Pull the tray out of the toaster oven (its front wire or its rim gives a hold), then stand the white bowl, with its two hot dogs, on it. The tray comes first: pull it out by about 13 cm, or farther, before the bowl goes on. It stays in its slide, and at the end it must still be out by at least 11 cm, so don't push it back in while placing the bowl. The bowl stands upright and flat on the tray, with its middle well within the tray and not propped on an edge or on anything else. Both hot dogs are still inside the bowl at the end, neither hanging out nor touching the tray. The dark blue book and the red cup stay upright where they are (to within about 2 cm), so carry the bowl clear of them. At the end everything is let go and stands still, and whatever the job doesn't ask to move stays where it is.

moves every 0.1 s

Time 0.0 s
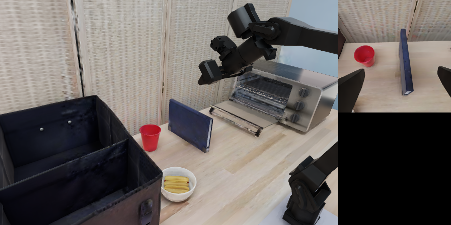C526 R532559426453568557577500564086

R507503506503500498460
R515507513505501496460
R528513524509502492460
R536516531512503489478
R544520538514504485500
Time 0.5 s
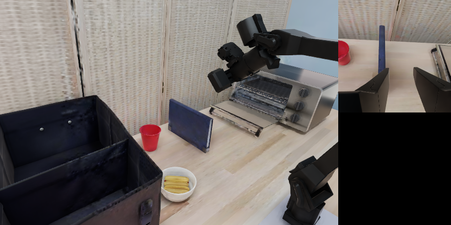C526 R544565437463565566577482561028

R547521542515504483500
R550522543514504481500
R550524543512505479500
R550523542510506478500
R549522542509506477500
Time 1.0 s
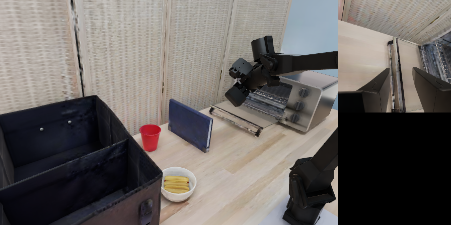C526 R569577458488558581568445549026

R549521542508506477500
R548522541506506477500
R547521539504507477500
R546520538503507477500
R545519538501508477500
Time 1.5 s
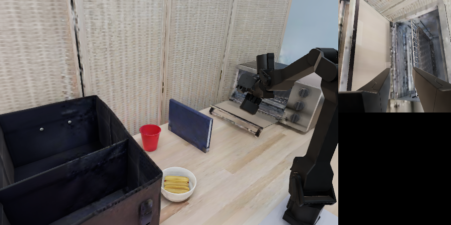C526 R592588478518550585544419539026

R544519537500508477500
R541517534498507479500
R537517531497507480500
R527511523497505486500
R518508516498504491500
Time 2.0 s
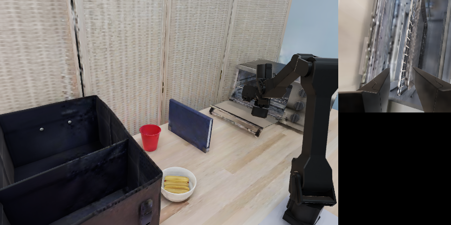C526 R610597492541544580519410539026

R509502507499502496500
R503501502
hold
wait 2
R505501509
R510502517501501500500
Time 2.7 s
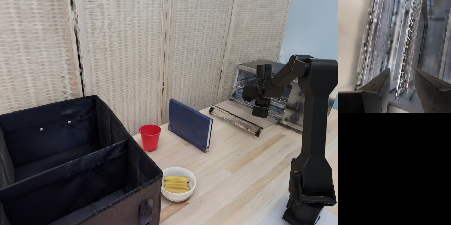C526 R612598496543543579518410539026

R514504526501503500500
R517507531500503500500
R516507530500503500500
R515507526
R511507519500502500500
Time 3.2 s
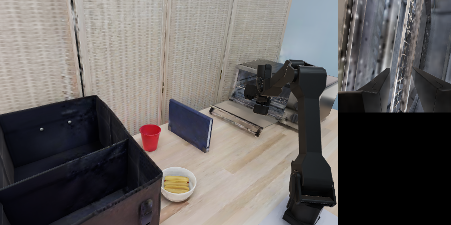C526 R620602509546543577520410538026

R508506515
R504504507
R501502502
hold
hold
hold
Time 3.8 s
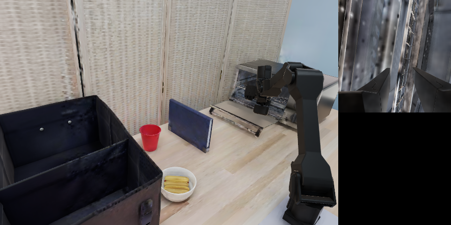C526 R621603512547543577520410538026

R500502501500500500473
R501504503500500500473
R501504502499500500488
R502491502503500501492
R500499500501500501492
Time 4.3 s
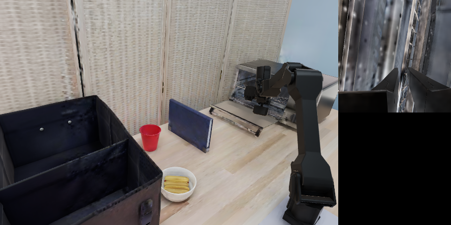C526 R621604511548544576520410539008

R500501500500500500492
R494501496500499500492
R488500492500498500492
R480502484500496500492
R473502479500495500492
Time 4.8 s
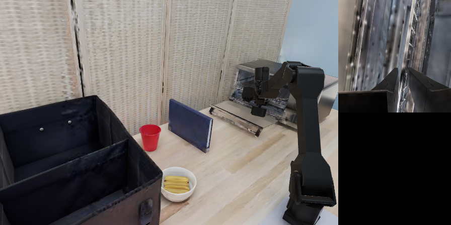C526 R616604507545543578519410539008

R469501476500494500492
R468500475500494500492
R468501475499494499492
R469501475499493499492
R471501477500494500492
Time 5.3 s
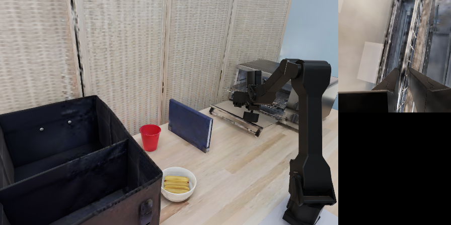C526 R600604495535544583515410541008

R474500479500494500492
R480500484500495500492
R487500489
R494499495
R498499498
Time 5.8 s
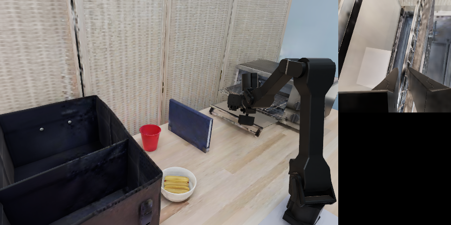C526 R592604489531544585513410542008

hold
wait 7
R501499500500500500514
R501499500500500500513
R500499500500500500512
hold
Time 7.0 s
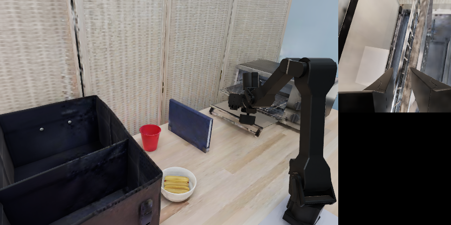C526 R593603489531543585512410541019

R495498491500497500500
R493493482500495500500
R484491465500494507500
R478489453500493514500
R471490443498493521500
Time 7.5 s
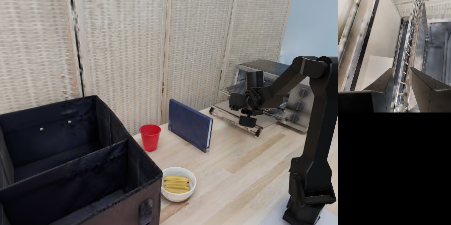C526 R586598473519546587520412543019

R469492439497493524500
R467493436495494526500
R467493437494495526500
R466494437491496526500
R466498437489496526500
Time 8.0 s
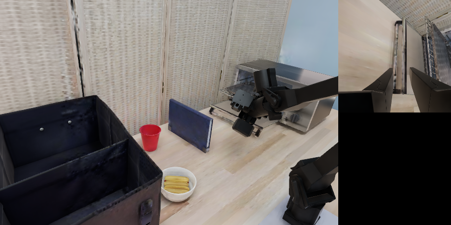C526 R570594442491557582552433553019

R464500438487496526500
R463502439484497526500
R462504442482498523500
R462507444481499521500
R459508449481500518500
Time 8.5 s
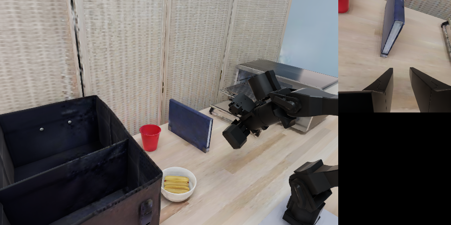C526 R552595413465569563570474567019

R459510452481501516500
R457512456481501514500
R456514458480502512500
R457514462481502509500
R459512465482503508500
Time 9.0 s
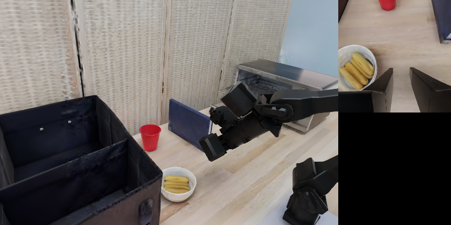C526 R531602392453577542575510566019

R470509475487502505500
R480507482491501502500
R491503492496501501500
R497501497
hold
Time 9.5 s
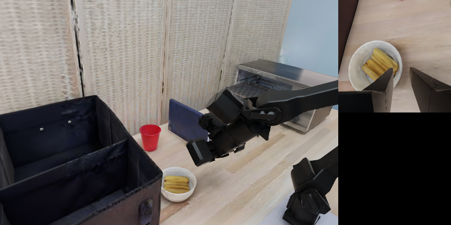C526 R524604386451580536576519562019

hold
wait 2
R497508502
R495516504
R493526506
R492531506
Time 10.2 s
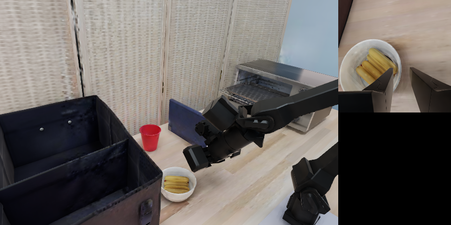C526 R522611387451580536576519562019

R492528505
R493523504
R494517503
R495514501
R498508500
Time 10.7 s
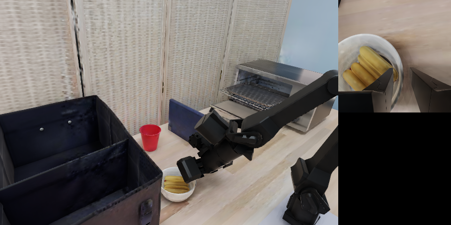C526 R519621389451580536576519562019

R500504500
hold
hold
hold
hold
R500500500500500500480
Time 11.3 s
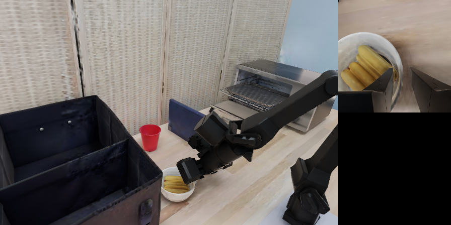C526 R519621389451580536576519562013

R500499500500500500480
R500499500500500500493
hold
hold
hold
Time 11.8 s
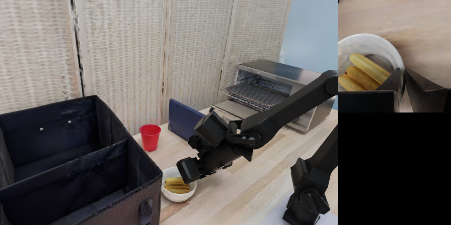C526 R519621389451580536576519562003

R500491500
R500484500
R500472500
R500465500
R500471500
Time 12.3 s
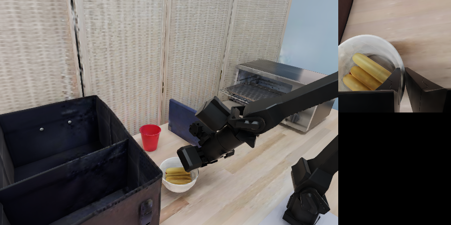C526 R519610389451580535576519562003

R500480500
R500491500
R499496500
hold
hold
R506493505500502500497
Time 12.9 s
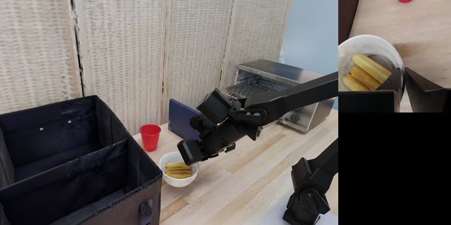C526 R519606389451580536576519562003

R513486509500505500497
R523474516500509500497
R530466521500512500497
R535459525500514500497
R537458525500515500497
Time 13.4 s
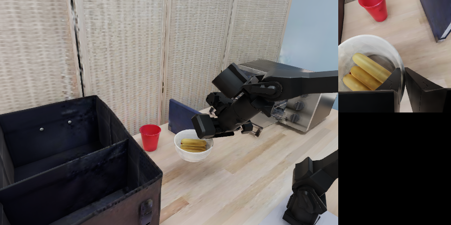C526 R532591399459580544587519547003

R538457527500515500497
R538458527500515500497
R540463531500517500497
R542467535500519500497
R544478541500520500497
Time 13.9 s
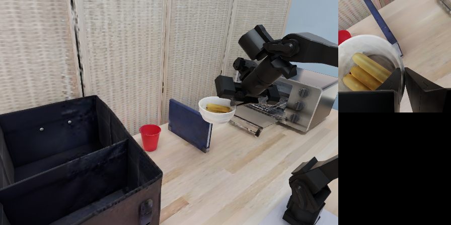C526 R552572415474580554596519518003

R545485545500521500497
R545498550500523500497
R544504552500524500497
R543509554500523500497
R542508555500522500497
